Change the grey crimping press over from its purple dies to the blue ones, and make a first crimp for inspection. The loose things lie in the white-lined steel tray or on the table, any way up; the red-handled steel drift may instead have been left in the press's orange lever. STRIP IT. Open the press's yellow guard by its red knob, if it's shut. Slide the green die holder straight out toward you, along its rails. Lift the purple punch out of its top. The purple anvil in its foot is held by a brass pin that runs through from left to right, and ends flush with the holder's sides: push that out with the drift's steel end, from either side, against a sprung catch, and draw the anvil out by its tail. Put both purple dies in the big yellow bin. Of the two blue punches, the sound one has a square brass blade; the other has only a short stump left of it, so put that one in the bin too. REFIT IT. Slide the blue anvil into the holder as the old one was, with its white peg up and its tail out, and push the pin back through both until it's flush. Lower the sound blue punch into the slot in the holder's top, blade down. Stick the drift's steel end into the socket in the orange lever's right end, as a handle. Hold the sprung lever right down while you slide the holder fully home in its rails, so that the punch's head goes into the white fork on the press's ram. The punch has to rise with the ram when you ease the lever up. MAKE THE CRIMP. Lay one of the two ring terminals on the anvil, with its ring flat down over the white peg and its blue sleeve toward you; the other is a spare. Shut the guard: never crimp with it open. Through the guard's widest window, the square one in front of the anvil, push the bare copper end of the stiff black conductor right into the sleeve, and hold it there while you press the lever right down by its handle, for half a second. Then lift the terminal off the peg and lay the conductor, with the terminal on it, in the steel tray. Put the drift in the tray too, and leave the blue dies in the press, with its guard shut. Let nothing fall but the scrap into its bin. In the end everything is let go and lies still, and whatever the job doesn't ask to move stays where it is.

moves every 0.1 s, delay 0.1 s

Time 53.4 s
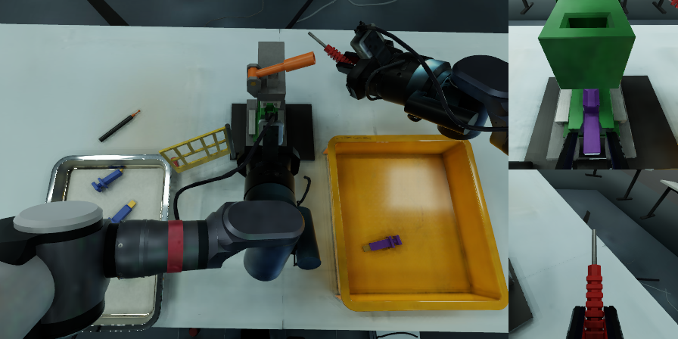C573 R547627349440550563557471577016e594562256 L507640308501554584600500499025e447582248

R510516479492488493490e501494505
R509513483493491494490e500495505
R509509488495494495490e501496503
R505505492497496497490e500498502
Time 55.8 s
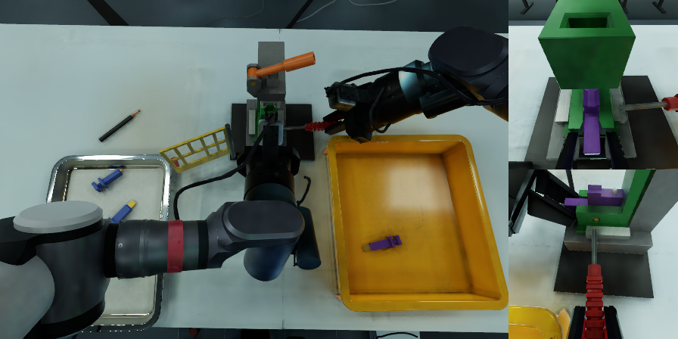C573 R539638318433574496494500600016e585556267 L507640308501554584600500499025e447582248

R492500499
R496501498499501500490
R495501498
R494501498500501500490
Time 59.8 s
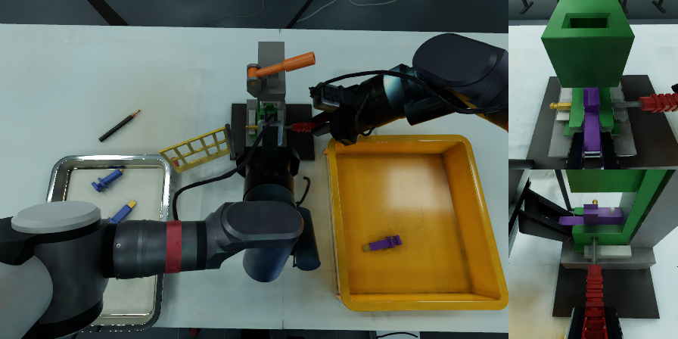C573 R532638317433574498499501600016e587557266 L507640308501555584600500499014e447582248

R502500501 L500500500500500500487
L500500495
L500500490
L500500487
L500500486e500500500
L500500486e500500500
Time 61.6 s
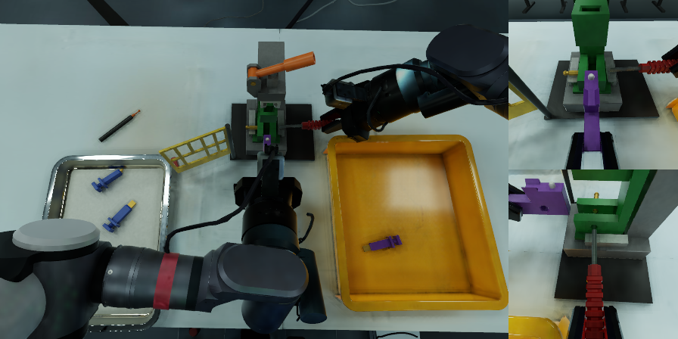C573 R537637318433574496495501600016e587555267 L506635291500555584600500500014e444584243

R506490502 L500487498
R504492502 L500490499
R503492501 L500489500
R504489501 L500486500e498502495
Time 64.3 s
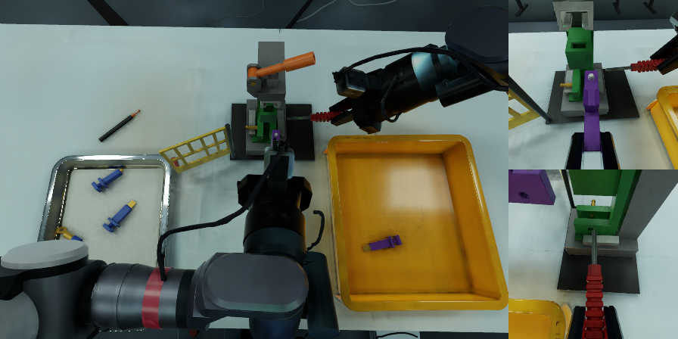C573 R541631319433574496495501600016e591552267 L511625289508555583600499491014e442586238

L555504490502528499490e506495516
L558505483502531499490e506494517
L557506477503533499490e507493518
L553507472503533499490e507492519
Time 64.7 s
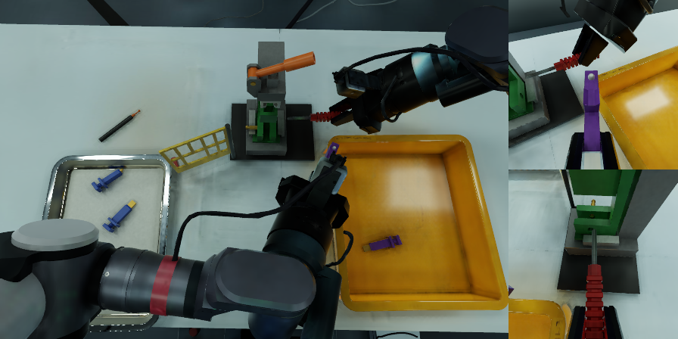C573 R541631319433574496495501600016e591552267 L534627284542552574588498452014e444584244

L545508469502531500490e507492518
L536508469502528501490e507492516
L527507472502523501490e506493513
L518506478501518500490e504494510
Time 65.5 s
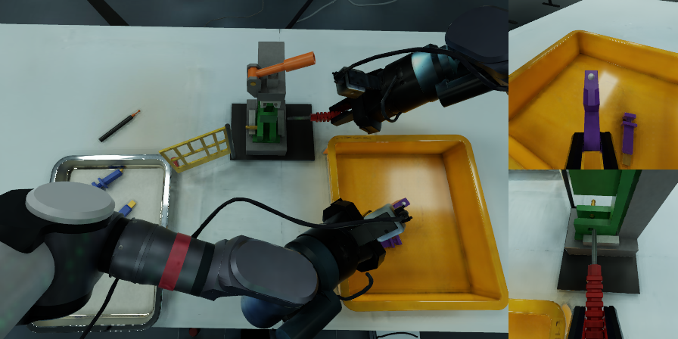C573 R541631319433574496495501600016e591552267 L555631266576550542549500413014e448579252

hold
hold
L500500500500500500519
L500500500500500500519
L500500500500500500515
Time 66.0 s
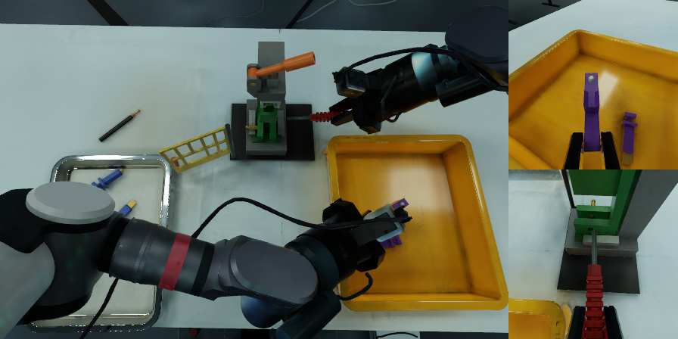C573 R541631319433574496495501600016e591552267 L555631266576550542549500413023e448579252

hold
hold
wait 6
R501496502500499499490e499498502
R502485507500499498490e502490505
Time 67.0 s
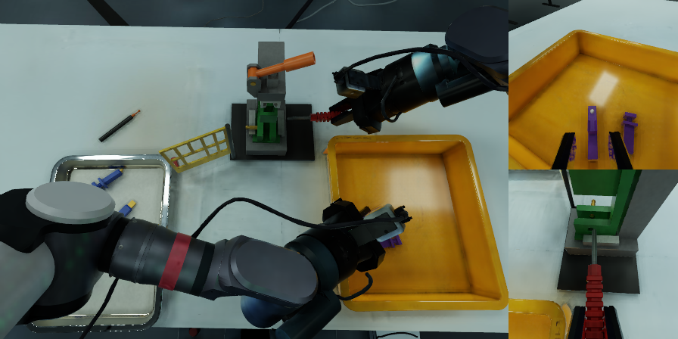C573 R541631319433575496495501600016e591551267 L555631266576550542549500413031e448579252

R503469515501500496490e507478508
R505455519501500493490e511468510
R507446519501500491490e513460509
R509441516501502490490e514455507
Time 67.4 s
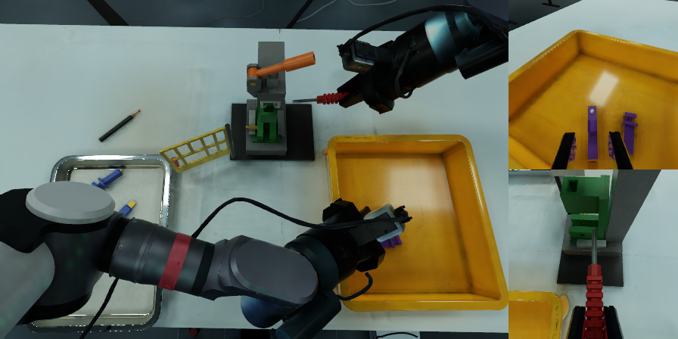C573 R542617325439579496495502600016e594542270 L555631266576550542549500413031e448579252

R512440512501504489490e516452502
R514441507502505489490e516453497
R515445503502507489490e515456493
R515452499502507490490e514461490
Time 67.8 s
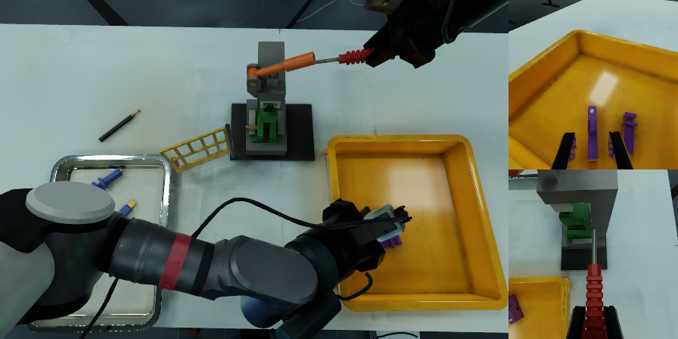C573 R547593329452588501503501600016e600524270 L555631266576550542549500413031e448579252

R513460496502507492490e511468489
R510471496501506495490e509476490
R507483497501503497490e505486494
R503493498e502495497
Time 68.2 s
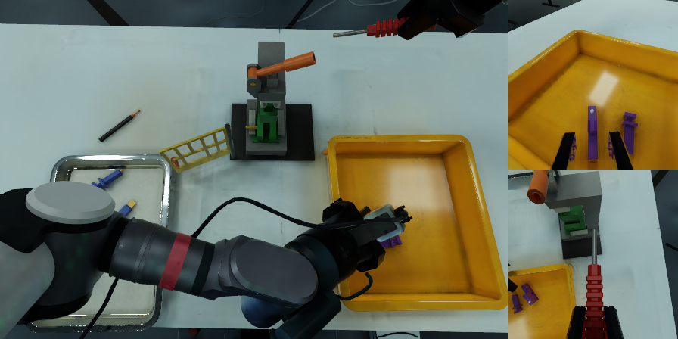C573 R552579328461592506513499599016e604512267 L555631266576550542549500413031e448579252

hold
hold
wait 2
R493495493499498499490e499497500
R481484477498492495490e498489500
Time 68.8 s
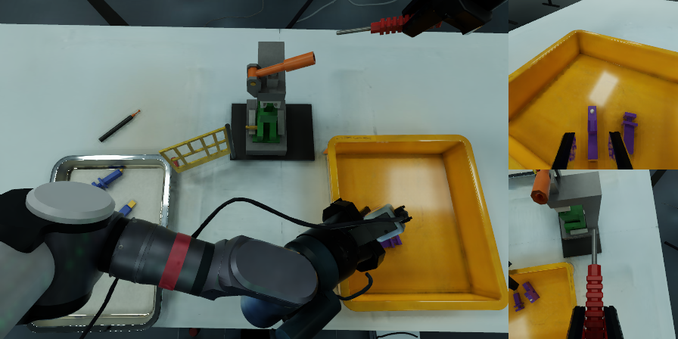C573 R552578327462592506513499599016e604510266 L555631266576550542549500413031e448579252

R474475465498488492490e497483500
R480479470500490493490e498485499
R492490487501495497490e500493499
R499497498
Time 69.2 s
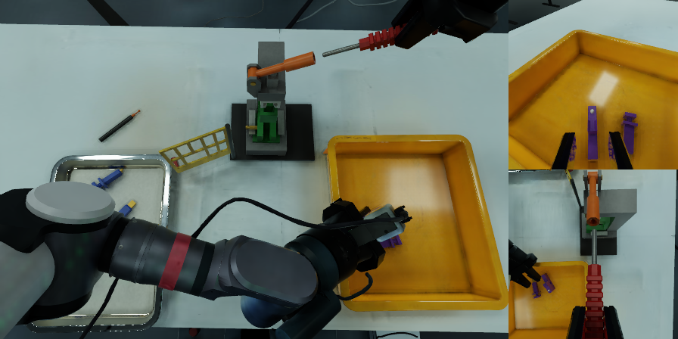C573 R545571316470595500501500600016e604506266 L555631266576550542549500413031e448579252

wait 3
R498501501
R496502502
R495503502
R496502501
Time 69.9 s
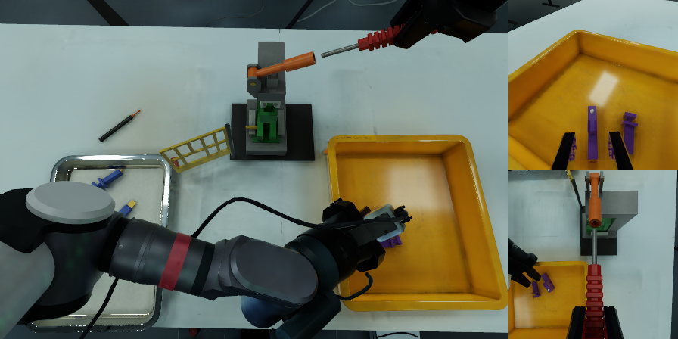C573 R544570316470595500500500600016e603506266 L555631266576550542549500413031e448579252

R497502500
R496503500
R496503500
R496503500e495495503
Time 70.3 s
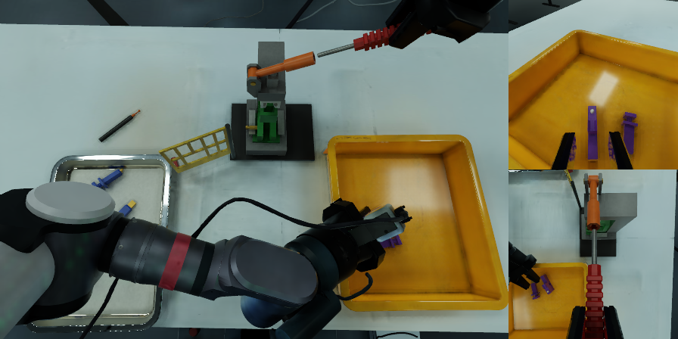C573 R543571316470595500500500600016e603506267 L555631266576550542549500413031e448579252

R496503500e495494503
R496501500
R496501499
R496501499
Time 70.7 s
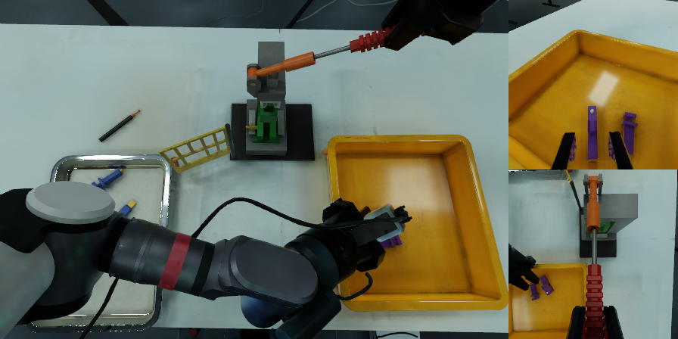C573 R542572316470595501500500600016e602504267 L555631266576550542549500413031e448579252

R496502499
R496502499
R495502500
R496502500
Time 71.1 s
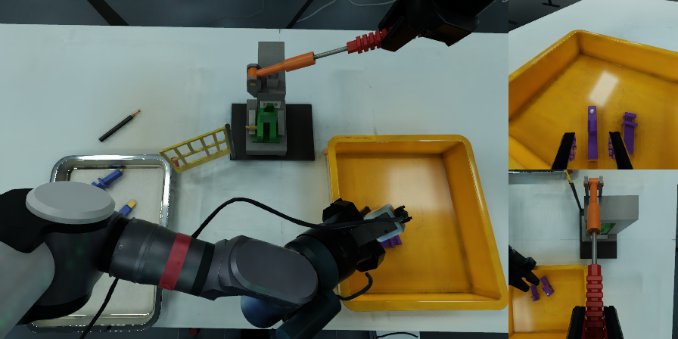C573 R541572316470595500500500600016e601505268 L555631266576550542549500413031e448579252

R497501500
R497501500
R496502500
R496502500
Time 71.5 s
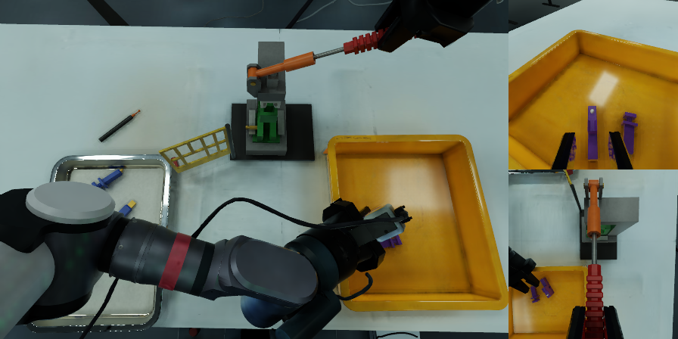C573 R540572316470595500500500600016e601505268 L555631266576550542549500413031e448579252

R497502500
R498501500
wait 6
R496502500
R493504500
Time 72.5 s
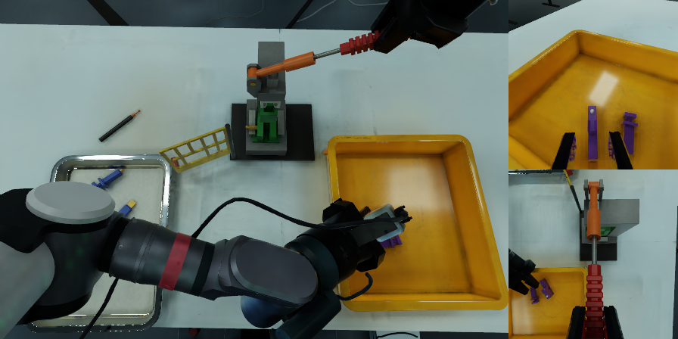C573 R539573316470595500500500600016e600505269 L555631266576550542549500413031e448579252

R491504500
R492504500
R492504500
R491504500
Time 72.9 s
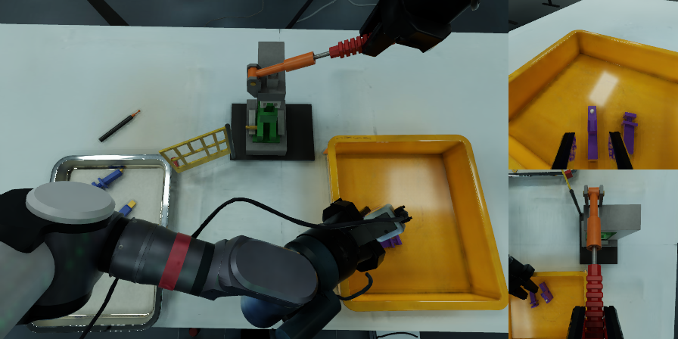C573 R536575316470595500500500600016e599506270 L555631266576550542549500413031e448579252

R495502500
hold
R500500500499500500517
R500500500499500500517
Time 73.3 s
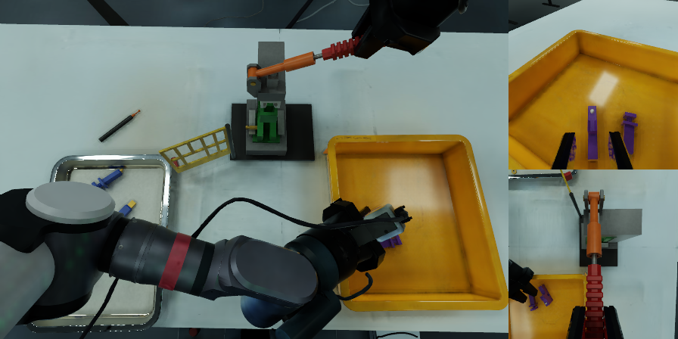C573 R534575316470595500500500600016e597506271 L555631266576550542549500413031e448579252

R500500500500500500514
hold
hold
hold
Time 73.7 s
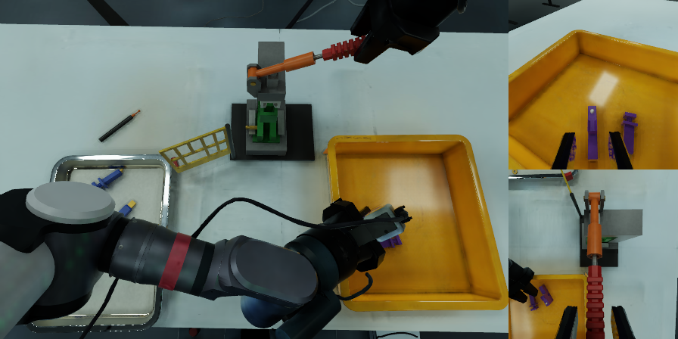C573 R534575316470595500500500600031e597506271 L555631266576550542549500413031e448579252

hold
R503494500
R504488500
R504485500
R503485501
R502491501
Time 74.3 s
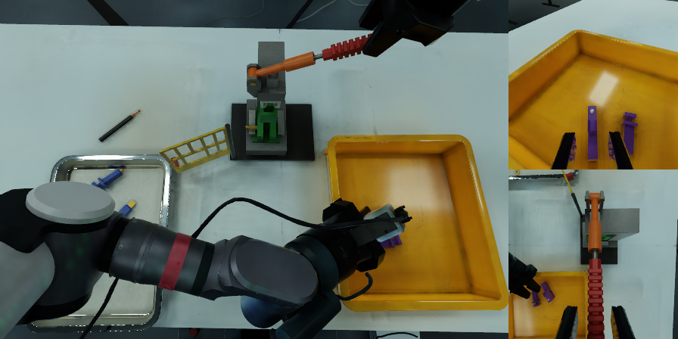C573 R535571316470596500500500600031e598504270 L555631266576550542549500413031e448579252

R502491501
R503488500
R502490501
R500496500
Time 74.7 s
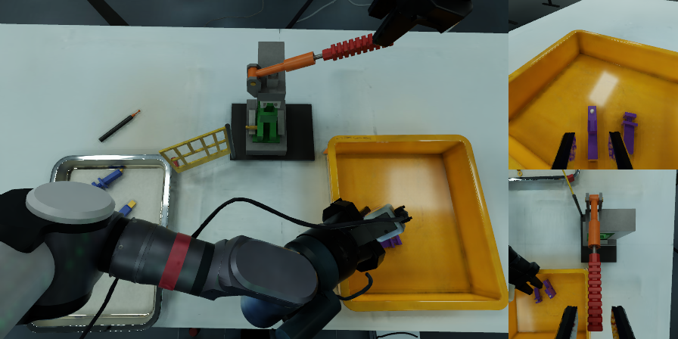C573 R537567316470596500500500600031e599503270 L555631266576550542549500413031e448579252

hold
hold
L496499502499499501500e497499501
L486497507498497503500e488498503
L473493513496496505500e477497504
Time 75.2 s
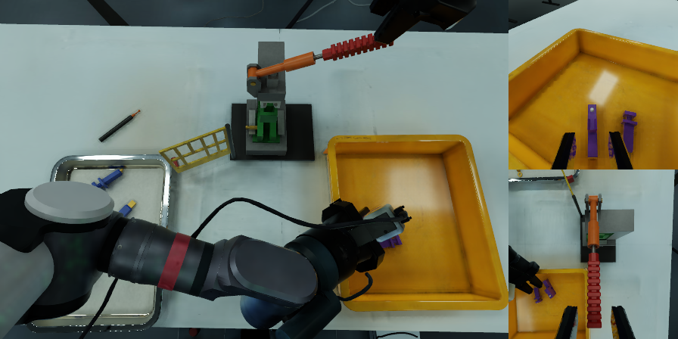C573 R537567316470595500500500600031e599503269 L554631266575551542550500413031e446579253

L463490514494495507500e468494504
L458486511493496508500e464492504
L458483506493498508500e463490503
L461482502494500507500e466490502
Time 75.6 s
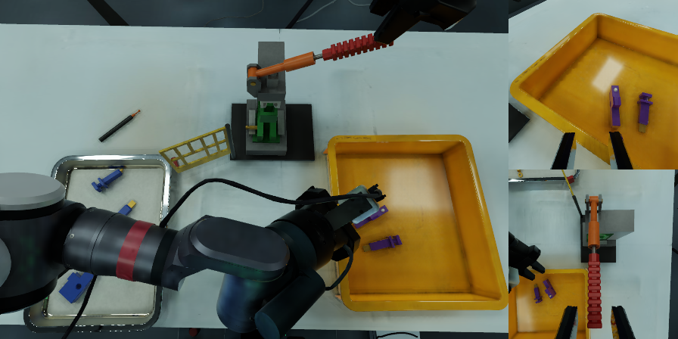C573 R537567316470595500500500600031e599503269 L539627270566562541554499416031e435577254

L469484498496502506500e472491500
L480490498498502503500e482494500
L492496500e492497500
L497499500
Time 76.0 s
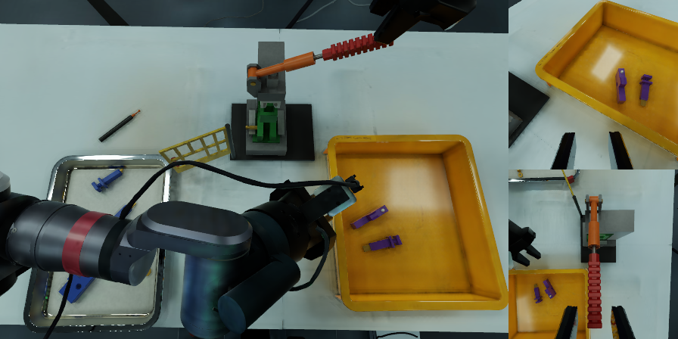C573 R537567316470595500500500600031e599503269 L529622270563569537552498415031e426573255

hold
hold
hold
L494502503499499501500e497500498
L477509509497495505500e486500492
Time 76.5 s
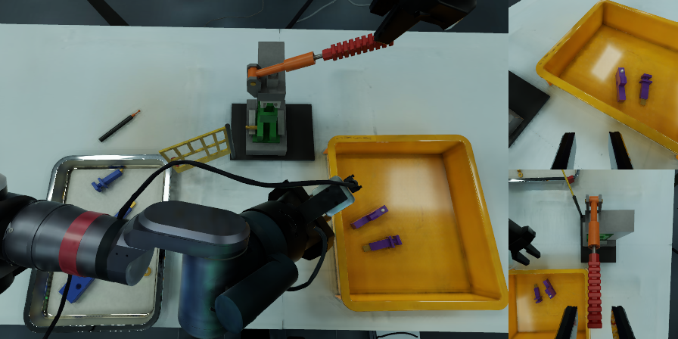C573 R537567316470595500500500600031e599503269 L528622270562569537552498415031e424573254

L453517516493492509500e473498483
L429524517490490513500e460494475
L410525514488489516500e453488468
L397523504487490518500e450481463
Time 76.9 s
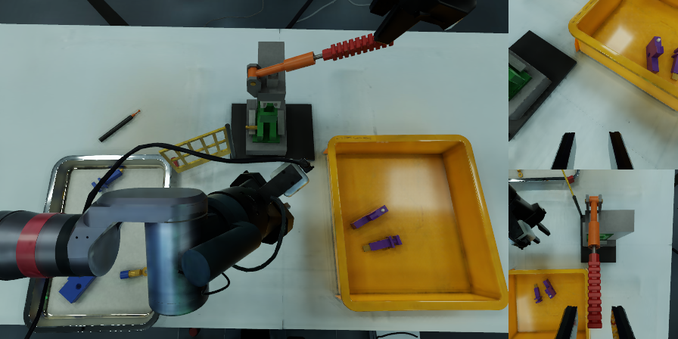C573 R537567316470595500500500600031e599503269 L506629276548581534561498421031e413571247

L392516494486492518500e450473461
L394508484486496518500e453466462
L403499478487499516500e459461466
L418491475488502514500e467460472
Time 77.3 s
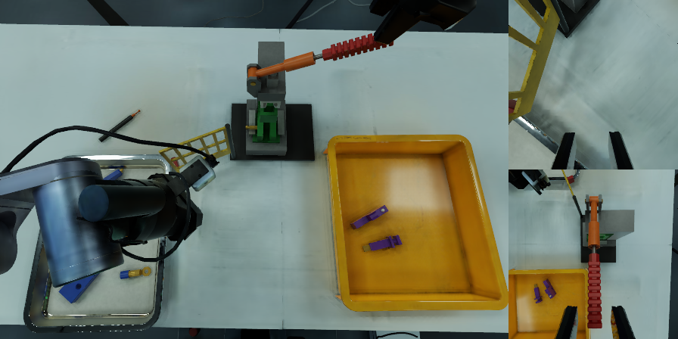C573 R537567316470595500500500600031e599503269 L464634272523595520567499426031e394560233

L434487475490504511500e475463479
L453487480492504508500e483470486
L472492487495503505500e491481493
L490497496e497492498
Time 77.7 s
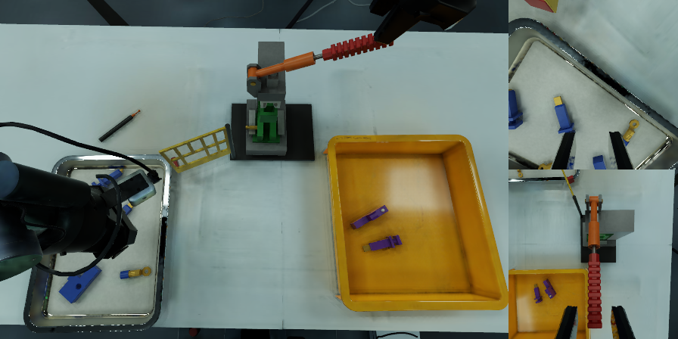C573 R537567316470595500500500600031e599503269 L440630264510599506563499422031e384547225

L498499499
hold
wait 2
L498502503e501501502
L489508511499500503500e502504506
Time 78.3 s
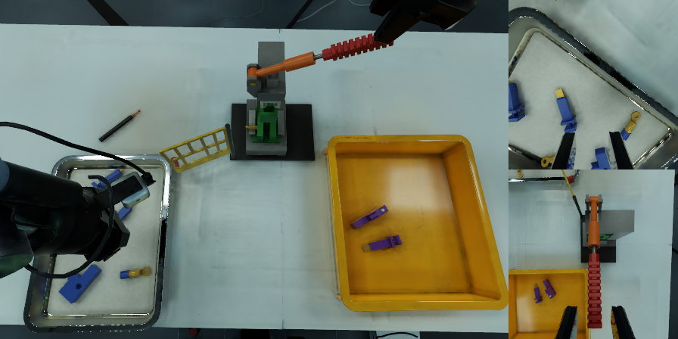C573 R537567316470595500500500600031e599503269 L439629263509599505562498422031e384546225

L478514522498499506500e505508512
L472518529497498507500e508511517
L468518533496498508500e509511521
L468516535495498508500e511511524
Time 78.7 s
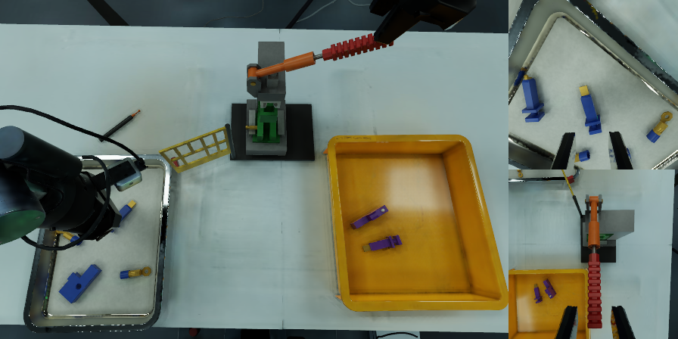C573 R537567316470595500500500600031e599503269 L429635272501600501563501422031e386548230

L472512534495498506500e512510524
L477509529495498504500e511507522
L483506522496499503500e509505518
L491503513e506503511
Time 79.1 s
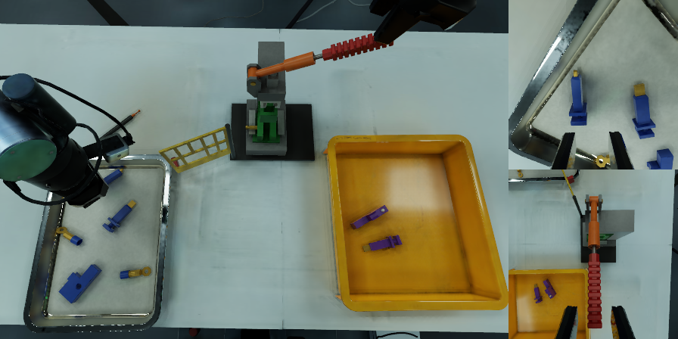C573 R537567316470595500500500600031e599503269 L418640284493600494564500424031e390551238

L497501505e503502504
hold
hold
hold
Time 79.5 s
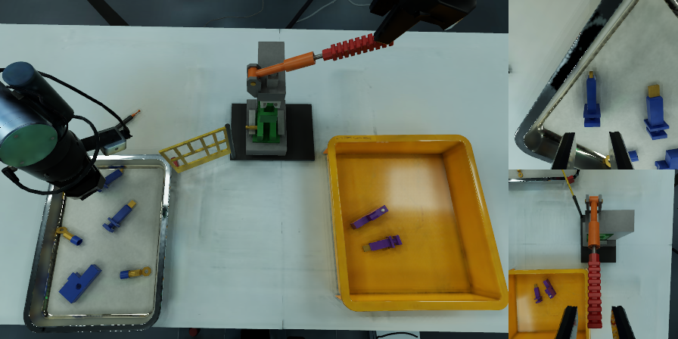C573 R537567316470595500500500600031e599503269 L416640286492599493564500424031e391552240

hold
L500507499
L500513499
L500512499
L499511499
L499513499
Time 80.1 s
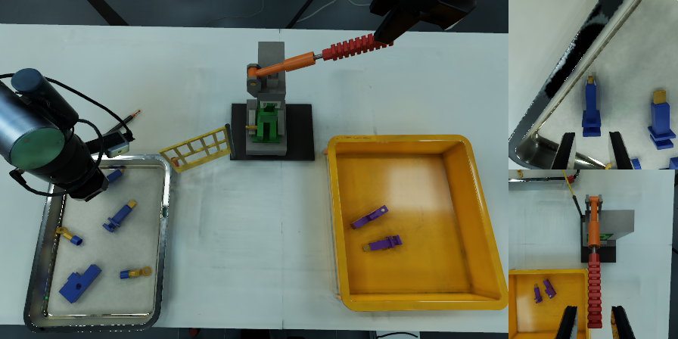C573 R537567316470595500500500600031e599503269 L416644286492599493565500424031e392554240

L500512499
L500511499
L499511499
L500511499
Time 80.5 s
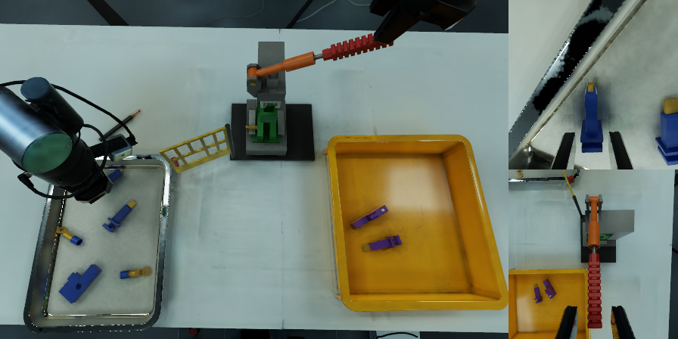C573 R537567316470595500500500600031e599503269 L416648286492599493565500424031e393556240

L500510499
L500505500500500500468
L500501500500500500468
L500500501500500500481
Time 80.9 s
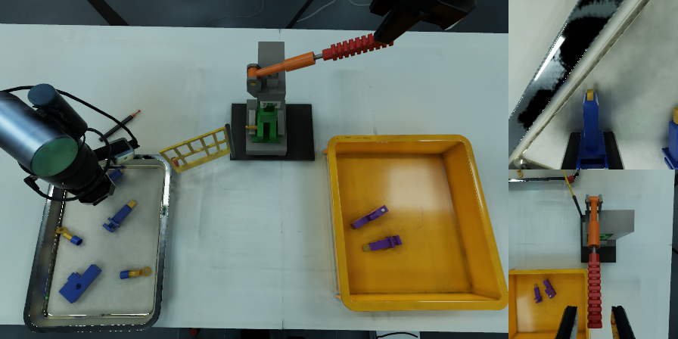C573 R537567316470595500500500600031e599503269 L416651286492599493565500424019e395558240

L500500501500500500481
L501500501500500500481
L501494500
L500488500
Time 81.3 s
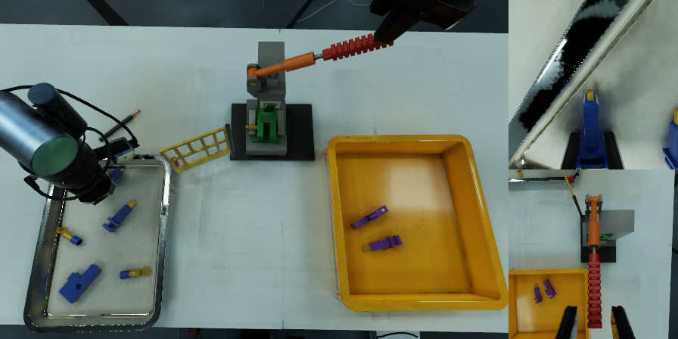C573 R537567316470595500500500600031e599503269 L416651286492599493565500424020e394558240

L499489501
L498489500
L499487499
L498489500
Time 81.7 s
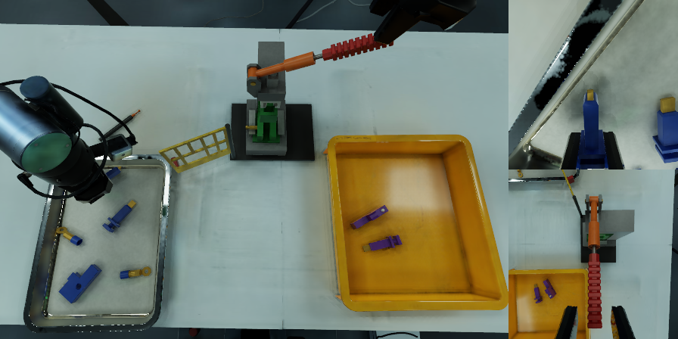C573 R537567316470595500500500600031e599503269 L416646286492599493565499424020e393556240

L499489500
L499487499
L498489500
L498489500
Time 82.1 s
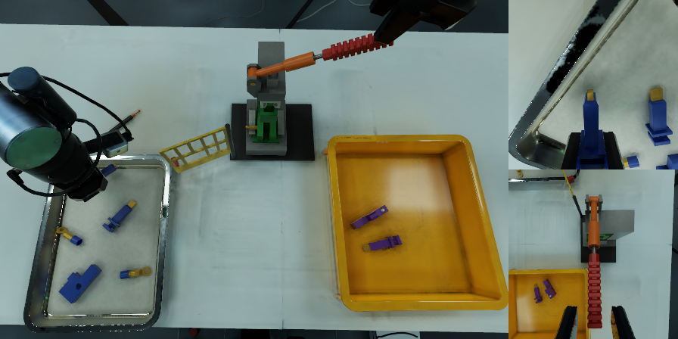C573 R537567316470595500500500600031e599503269 L416642286492599493565500424020e391553240

L499487500
L499489500
L498495500
L498499500
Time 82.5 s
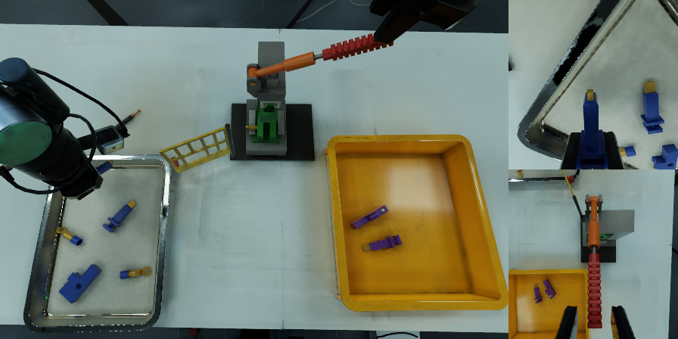C573 R537567316470595500500500600031e599503269 L416638286492599493565500424020e390551240

L499499500
hold
L505498491497503499490e500500499
L521492469488511494490e500502497
L537483443478520489490e501505495
L545472427474527484490e501507493
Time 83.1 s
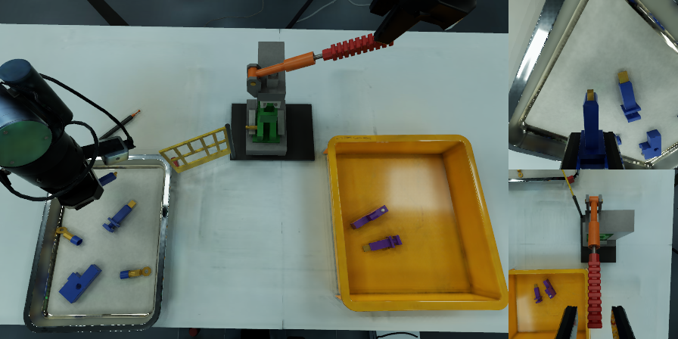C573 R537567316470595500500500600031e599503269 L421635277496598481555486418020e390551239

L540464424473531482490e500506492
L528464435477528484490e501505493
L515474460486519489490e501504495
L506489484495508495490e500502497
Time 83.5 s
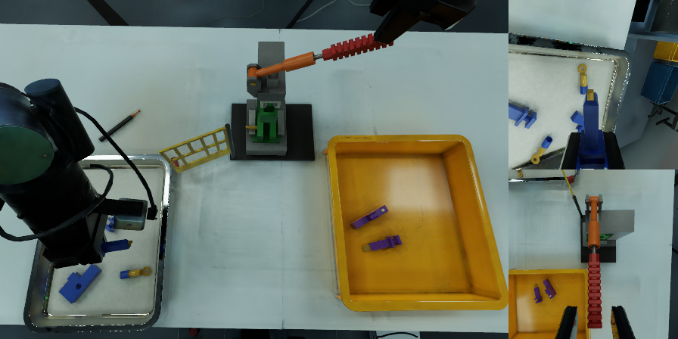C573 R537567316470595500500500600031e599503269 L435622249503586449514449415020e390553237

L501498497
hold
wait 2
L505503503501498500490e502502501
L517511512505495499490e507508505
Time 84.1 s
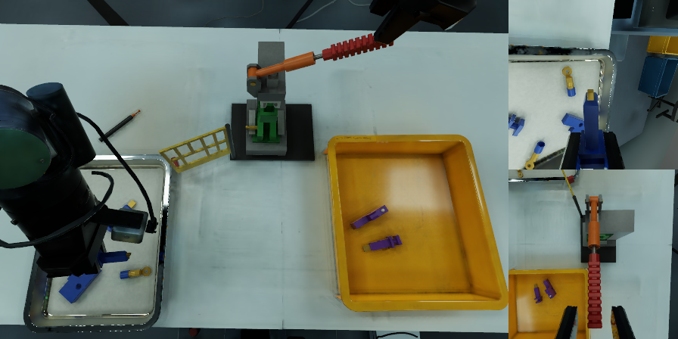C573 R537567316470595500500500600031e599503269 L436620247503584447509447416020e391554237

L534522524510492499490e514516511
L551529535513489498490e523522518
L567530543516487496490e531524524
L581527548519486494490e538524529
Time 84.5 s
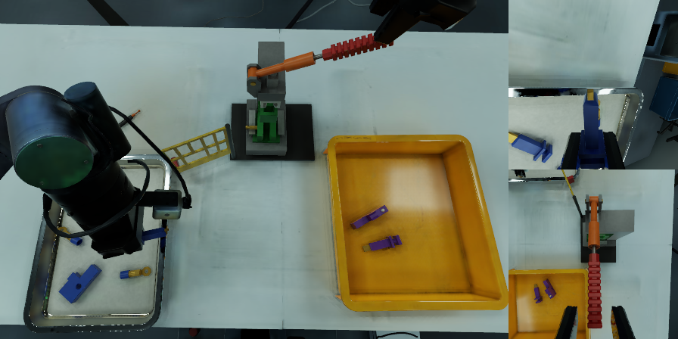C573 R537567316470595500500500600031e599503269 L452630258511592461521460411020e398560242

L594521549520487491490e545522532
L604511547520490488490e551518534
L609500540520493486490e555512534
L609490530519496484490e555506531
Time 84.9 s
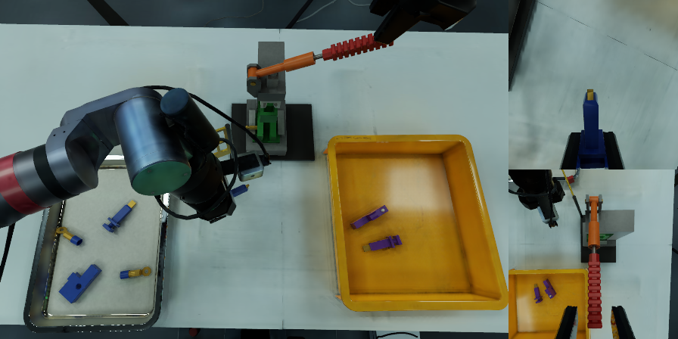C573 R537567316470595500500500600031e599503269 L491637278529595492535482408020e416568254

L603483518517499483490e553501527
L593479507514502484490e549497522
L577478498511504486490e542495517
L557482495508504489490e531495511
